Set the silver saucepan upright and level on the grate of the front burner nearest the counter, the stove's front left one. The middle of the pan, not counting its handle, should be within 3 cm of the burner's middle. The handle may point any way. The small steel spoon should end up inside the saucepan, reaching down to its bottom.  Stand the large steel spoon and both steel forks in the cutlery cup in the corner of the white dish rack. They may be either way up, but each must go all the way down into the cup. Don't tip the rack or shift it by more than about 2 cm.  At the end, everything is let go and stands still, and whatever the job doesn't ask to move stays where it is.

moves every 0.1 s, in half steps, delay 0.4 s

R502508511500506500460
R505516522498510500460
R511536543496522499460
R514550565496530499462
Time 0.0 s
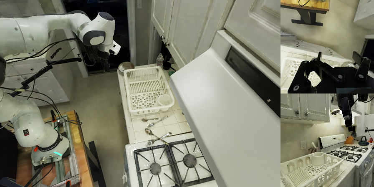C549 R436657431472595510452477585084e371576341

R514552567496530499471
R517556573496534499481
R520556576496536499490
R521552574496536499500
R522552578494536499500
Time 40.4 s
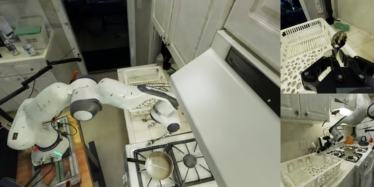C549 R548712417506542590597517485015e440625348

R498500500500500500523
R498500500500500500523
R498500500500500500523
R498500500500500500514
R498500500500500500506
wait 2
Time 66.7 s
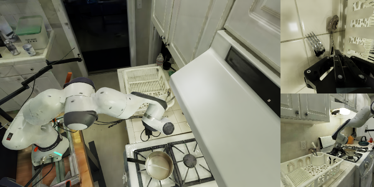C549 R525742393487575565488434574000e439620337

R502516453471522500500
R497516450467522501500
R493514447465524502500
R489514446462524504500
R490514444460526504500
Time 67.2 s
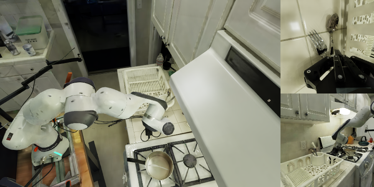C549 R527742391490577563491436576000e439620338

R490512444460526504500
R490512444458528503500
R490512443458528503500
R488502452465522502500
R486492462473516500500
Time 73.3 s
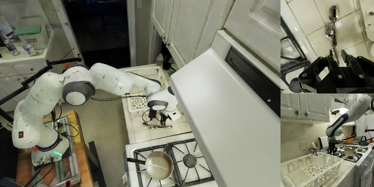C549 R537731373492600501518501598027e433616358

R527504506501484506500
R521502507501486504500
R519502506501488504500
R517502506501488504500
R515502505501488506500
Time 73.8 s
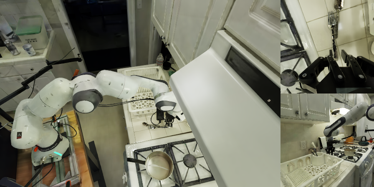C549 R545731373489599500505501600027e439627357

R511502506501490504500
R508502508502492502500
R505502507
R498500508
R496500507
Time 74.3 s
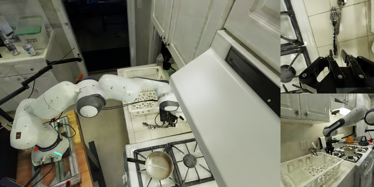C549 R548732373487599500499500600027e442633355

R494500509
R496500507
R497500503
hold
hold
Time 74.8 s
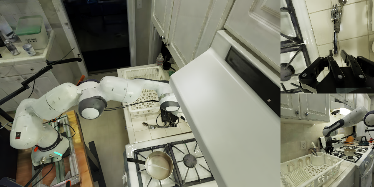C549 R549732373487599500497500600027e443635355

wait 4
R498520502500498502500
R498540502498494502500
R498554502498494500500
R498560502
R503550503
R508538502
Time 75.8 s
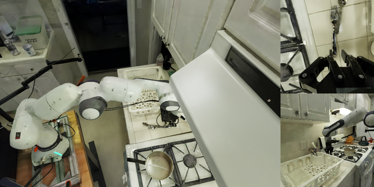C549 R548733373486599500496500600027e443637355

R510526502
R510520502
R510518502
R510518502
R506518501
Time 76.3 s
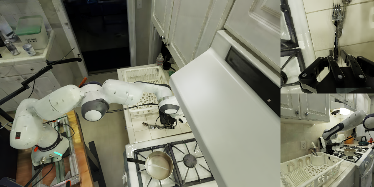C549 R546742373483599499494500600027e444640355

R502518500
R502516500501500494472
R502516500501500496472
R502516498501500496475
R501518494499500496485
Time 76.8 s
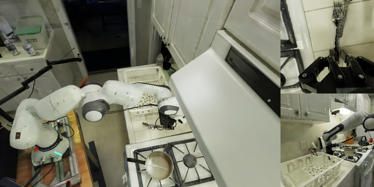C549 R546744373484599499493500600027e444642355

R502518492499500496487
R502518492499500496487
R502518492499500496487
R502518492
R502518492
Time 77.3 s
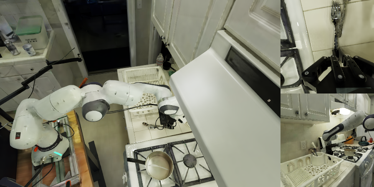C549 R546743374484599499493500600013e444641356

R502518492
R502518492
R502510492
R502502492
R502472492
R502444492
R501428494
R497418495
R489436495
R483456494
R479474493
R479484493
R481486494
R482484496
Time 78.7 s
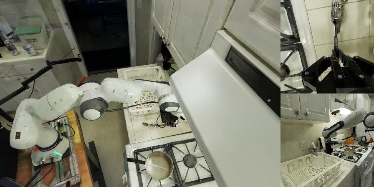C549 R549735374487599499493500600013e443637355

R484482497
R488484497
R492490498
R496498499
hold
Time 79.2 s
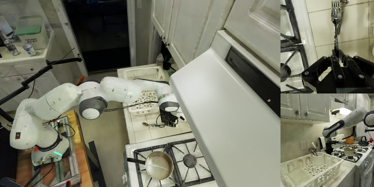C549 R548734374486599499493500600013e443636355

R502506500
R504506501
R506504501
R506502501
R506502501
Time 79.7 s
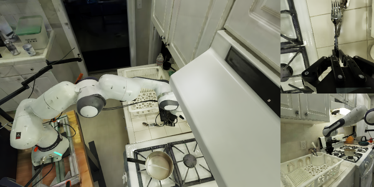C549 R546732373485599498493501600013e442633356

R506502501
R506502501
R506502501
R506502501
R506502501
R506502501
R506502501
R506502501
R506502501
R504504501
R504504501
R502504500
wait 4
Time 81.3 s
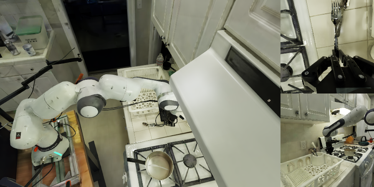C549 R546732373486599498493501600013e442633356

hold
R495490503503500495490
R489482504504498491490
R467458509507494477490
R442434514509492467490
R422402520511490459490
R401380521511488457490
R382418507509492477490
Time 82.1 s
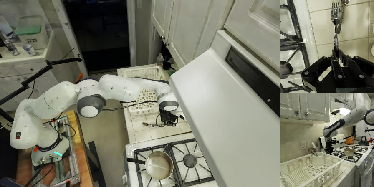C549 R549732373491600499492500600013e440631356

R375430499508494481490
R402424501508492473490
R441382516511492459490
R457350529514490454490
R466352550515488452490
